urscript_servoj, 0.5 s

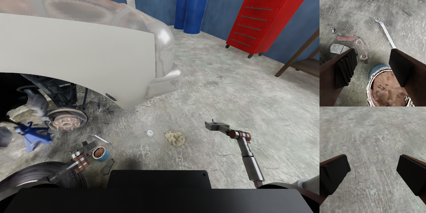R joints -101 79 112 -98 25 46 -11, 657 -451 187, 72 2 -69, 1 -100 -2, 72. L joints -62 -71 112 -110 30 71 -88, 464 557 134, 44 36 -82, 62 -78 -1, 50. Torso joints 19. Base. Head 0 48. Camera 153 0 969, 67 0 -74, 0 -100 1
servoj([-1.7628, 1.3749, 1.9513, -1.7103, 0.4314, 0.8064, -0.1843]) # right
rq_move(0) # right
servoj([-1.0744, -1.2421, 1.9558, -1.9154, 0.5184, 1.2466, -1.5338]) # left
rq_move(79) # left
set_torso([0.019])
set_base([0.000, 0.000, 0.0000])
set_head([0.0000, 0.8458])

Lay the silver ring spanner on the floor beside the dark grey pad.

servoj([-1.5239, -1.3838, 1.8218, -1.5048, 0.2203, 1.4205, -1.6283]) # left
rq_move(85) # left
set_base([0.000, 0.000, -0.0032])
